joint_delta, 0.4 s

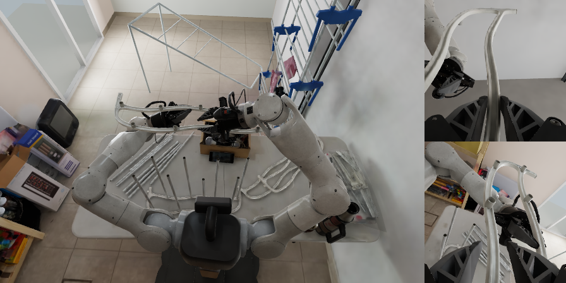R joints 71 -55 -16 -80 93 34 64, 290 50 763, 15 84 -53, 90 10 41, 31. L joints 117 33 -119 -99 32 19 70, 389 115 732, 6 -85 53, 100 7 -1, 14. Camera -193 -2 1379, 56 2 -83, 6 -100 1

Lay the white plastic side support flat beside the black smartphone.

R479463491550528542542501 L494466491488536485487486
